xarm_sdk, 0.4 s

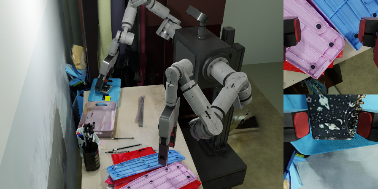R 501 -437 63, 24 -26 -94, 64 77 -5, 61. L 383 431 172, 0 -1 -100, -69 -72 1, 106. Camera 874 1408 1261, -29 -77 -56, -94 35 0
right.set_servo_cartesian([501.3, -436.9, 62.9, -176.7, 20.5, 141.6])
right.set_gripper_position(486)
left.set_servo_cartesian([382.8, 430.6, 171.6, 179.4, -0.4, -43.6])
left.set_gripper_position(850)

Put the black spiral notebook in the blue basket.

right.set_servo_cartesian([501.9, -436.6, 38.6, -176.3, 20.6, 142.0])
right.set_gripper_position(401)
left.set_servo_cartesian([382.8, 430.4, 171.6, 179.4, -0.4, -43.7])
